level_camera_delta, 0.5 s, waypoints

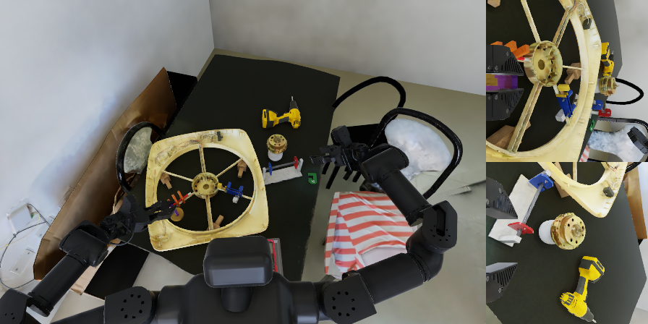R 302 979 714, -46 70 54, 76 0 65, 58. L -305 1021 493, 66 50 57, 65 1 -76, 18. Camera 1185, -1 82 57, 100 2 0

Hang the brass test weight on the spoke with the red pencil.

R500500500500500500501 L500534499499500500482
